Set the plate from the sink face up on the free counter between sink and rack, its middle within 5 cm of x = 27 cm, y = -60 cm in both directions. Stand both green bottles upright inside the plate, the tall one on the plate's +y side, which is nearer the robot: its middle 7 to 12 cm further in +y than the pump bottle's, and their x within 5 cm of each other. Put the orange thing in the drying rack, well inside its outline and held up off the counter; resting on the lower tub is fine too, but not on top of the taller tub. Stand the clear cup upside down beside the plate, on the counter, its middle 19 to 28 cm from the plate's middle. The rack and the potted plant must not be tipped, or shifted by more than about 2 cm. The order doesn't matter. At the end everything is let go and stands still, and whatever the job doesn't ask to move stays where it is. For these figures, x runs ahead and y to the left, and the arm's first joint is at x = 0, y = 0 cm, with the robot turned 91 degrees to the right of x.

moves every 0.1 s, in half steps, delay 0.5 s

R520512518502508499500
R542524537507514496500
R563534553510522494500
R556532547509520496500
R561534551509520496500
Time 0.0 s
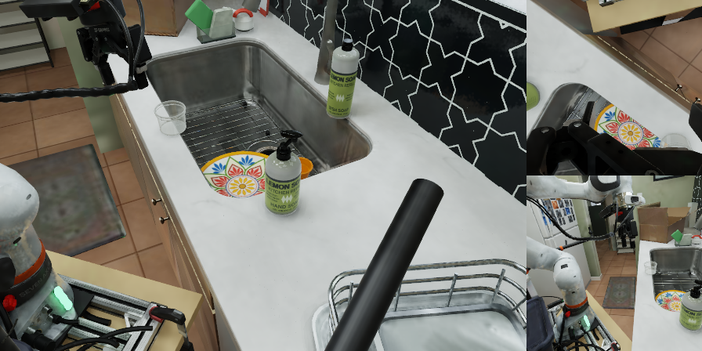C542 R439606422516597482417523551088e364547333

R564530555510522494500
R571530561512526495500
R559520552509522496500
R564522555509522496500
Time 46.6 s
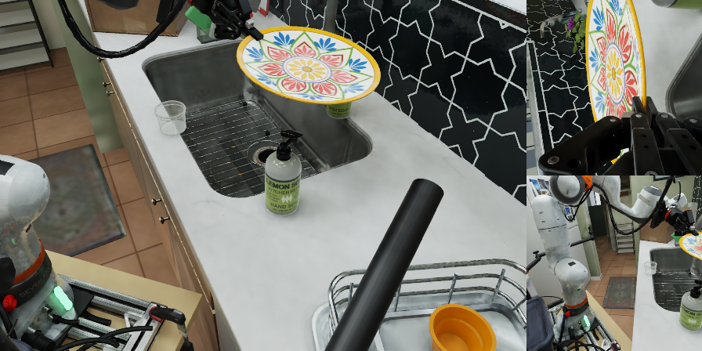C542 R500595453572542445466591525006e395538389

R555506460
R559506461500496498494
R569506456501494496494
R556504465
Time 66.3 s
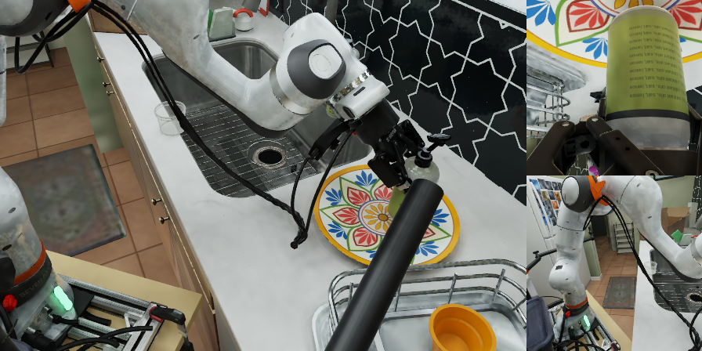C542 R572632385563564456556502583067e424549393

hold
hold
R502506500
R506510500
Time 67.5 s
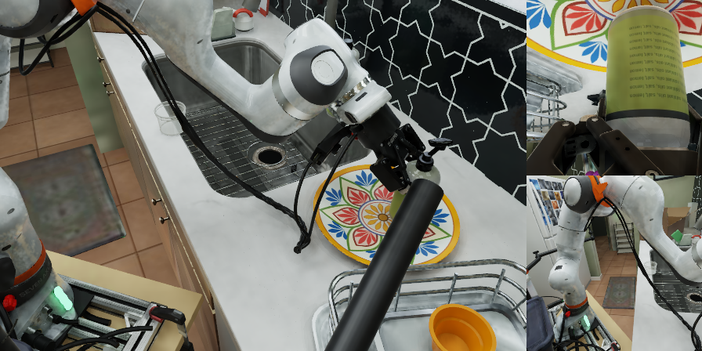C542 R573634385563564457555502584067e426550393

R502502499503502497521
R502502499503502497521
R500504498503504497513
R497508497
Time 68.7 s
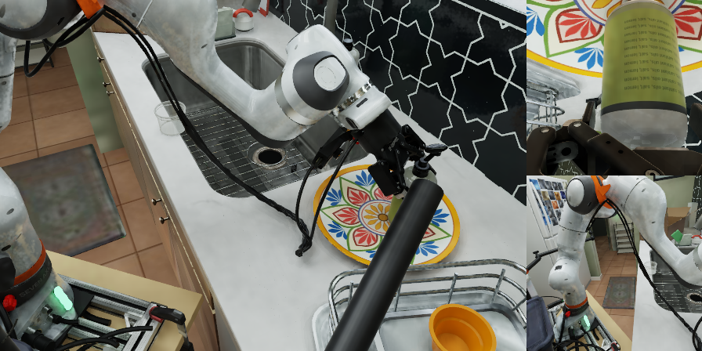C542 R574637385564564457555500583088e427552394

R496500501
R496500501
R496500501
R496500501
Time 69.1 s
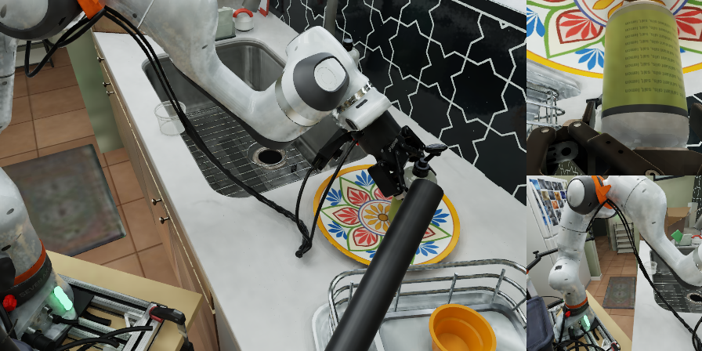C542 R574637385564564457555501583088e427552394

hold
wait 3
R473474516
R449448532
R424426547
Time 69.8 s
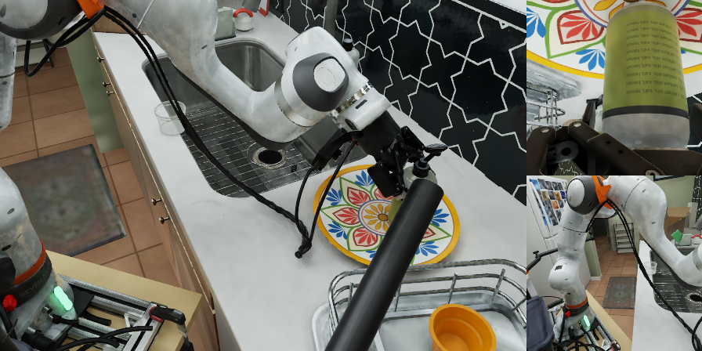C542 R574637385564564457555501583088e427551394

R407414551
R407414559500492506500
R409422566500484508500
R429440571497470514500
R442454574496460517500
R456462577494452517500
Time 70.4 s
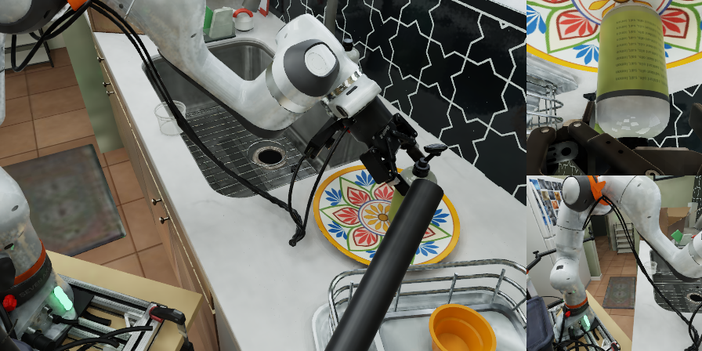C542 R569631390565563458554500584088e422548393

R464468584496448517500
R469470589496446517500
R471470592498446518500
R473468592496446517500
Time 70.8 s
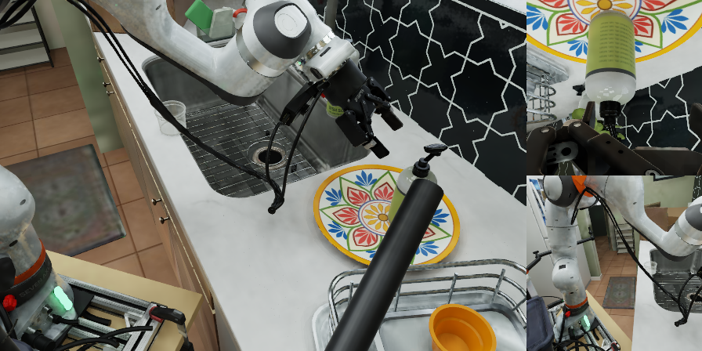C542 R559620402568565465546500589088e411541386

R475468593496444517500
R474470595496444516500
R476472595496444516500
R478474596496444516500
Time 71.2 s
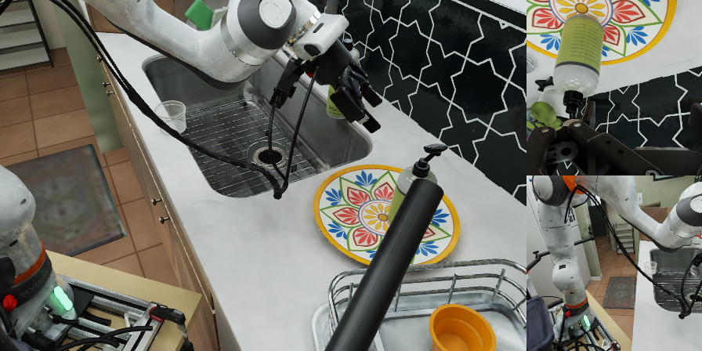C542 R554615415570569481522505598088e407539381

R480476596497444514500
R485476599497444514500
R487478600495444513500
R487482600495444513500
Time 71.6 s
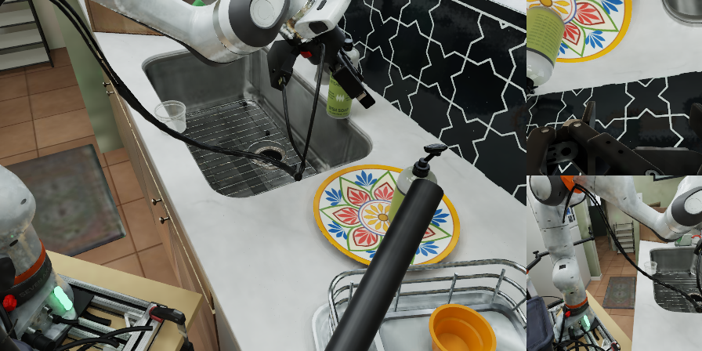C542 R551611428566575499494506600088e405539380

R491484603492444515500
R493488599493446513500
R498490590495452513500
R503492579495458511500
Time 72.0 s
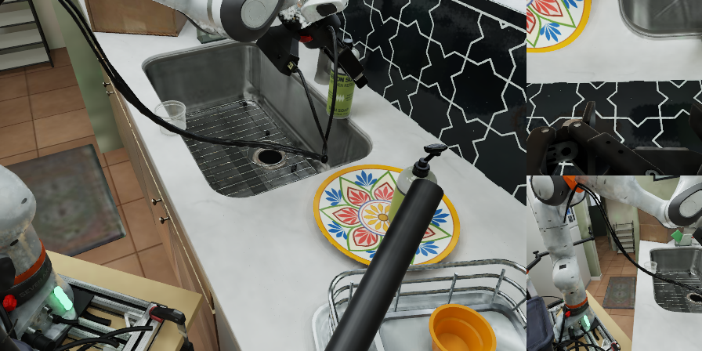C542 R546608442559579517467505594088e405538381

R509496556496470507500
R511496548497476505500
R509498546499478506500
R505498545498478508500
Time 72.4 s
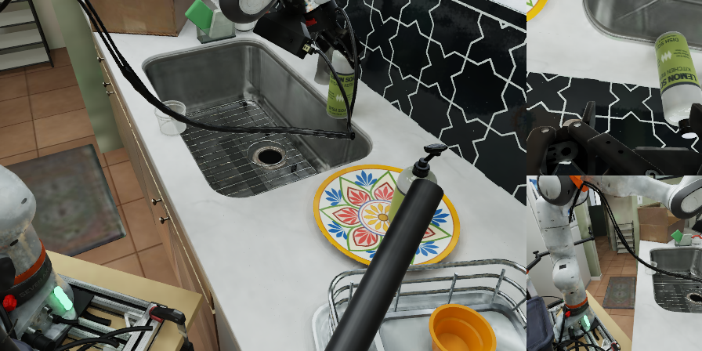C542 R542606455548583529443504582088e406539384

R506496543500480508500
R507496539500482506500
R507496539500482506500
R507498539500482506500
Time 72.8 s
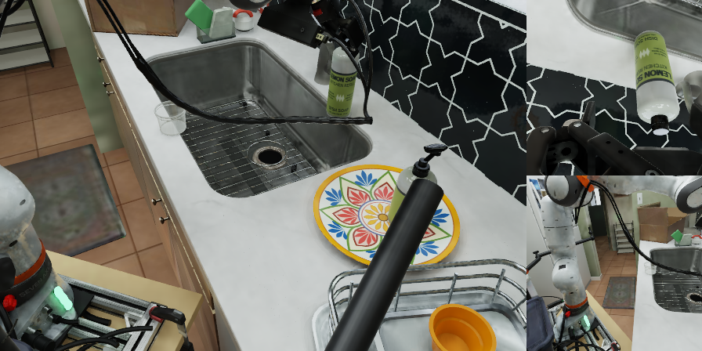C542 R541605462541585534432503573088e408541388

R505498536500482506500
R507498531501486504500
R508500525501490504500
R509500523501492504500
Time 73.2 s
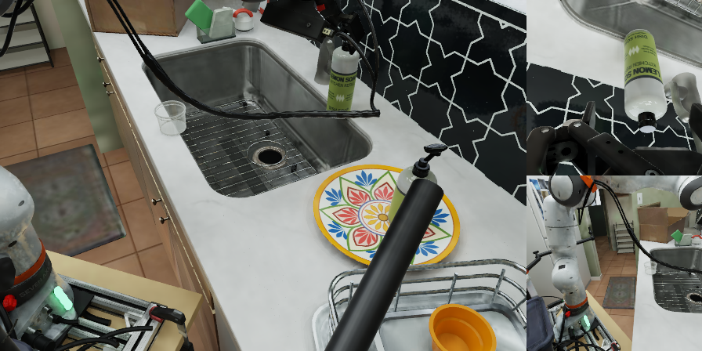C542 R540605465537586536427502568088e410542389

R507500520501492504500
R507500520501492504500
R508500518503494503500
R508500517
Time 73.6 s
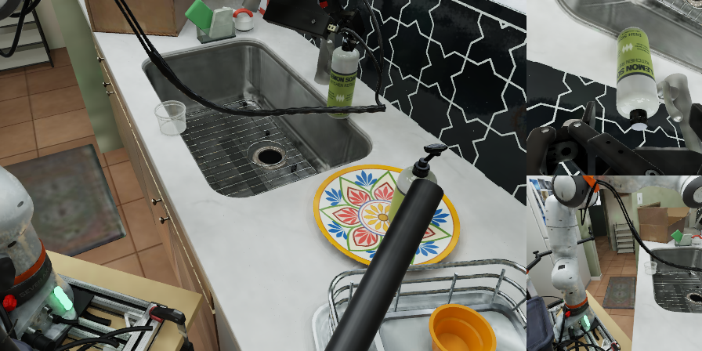C542 R540604467534586537424502565088e411542391

R506500510
R502500507
hold
hold
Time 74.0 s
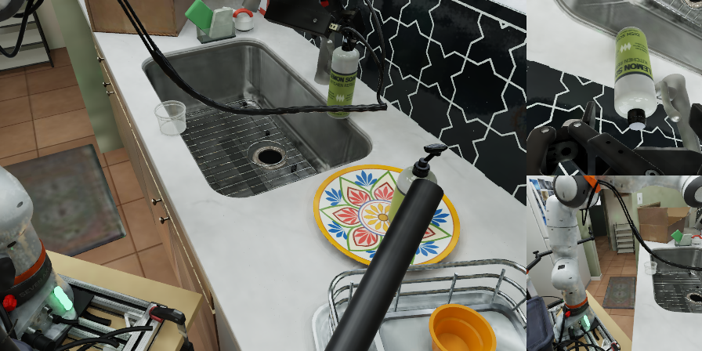C542 R540605469532587538423501563088e412543391

hold
hold
R497500497
R497500497
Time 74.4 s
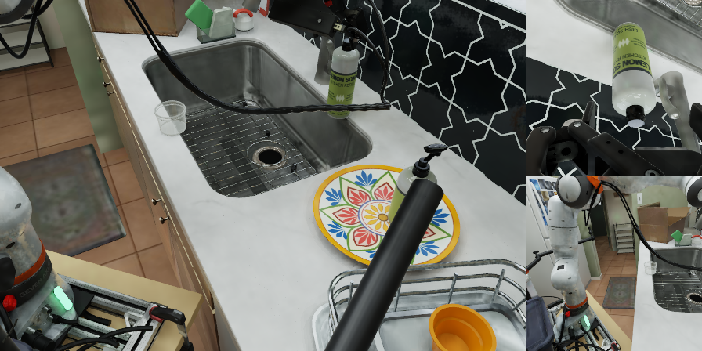C542 R541605470531586539422500562088e413544393

R497500497
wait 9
R507524512
R517548529
R519548530
R533560541
R544568548
R554572557
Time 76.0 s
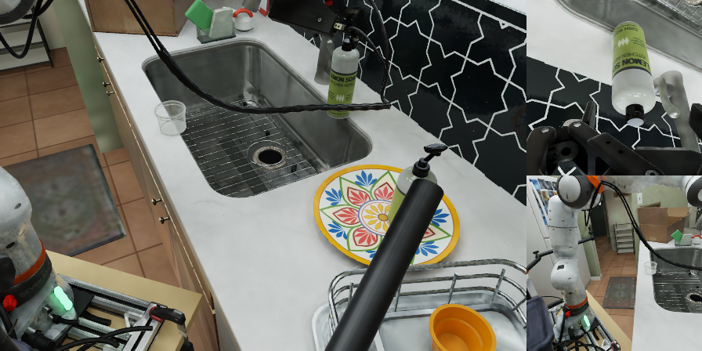C542 R541605470531586539422500562088e413544393

R561572561
R560558554
R557544545
R549526535
